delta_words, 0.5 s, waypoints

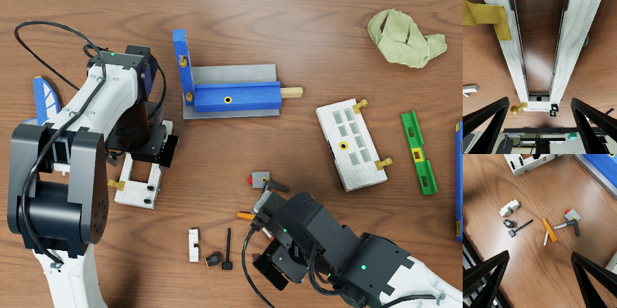R 74 802 146, -41 85 33, 62 0 78, 91. L -174 858 294, -5 97 -25, 99 0 -17, 91. Camera 901, 0 94 34, 100 0 0

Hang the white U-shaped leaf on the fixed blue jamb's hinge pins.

R right 0 L left 1 down 27 near 5 tipaway 0
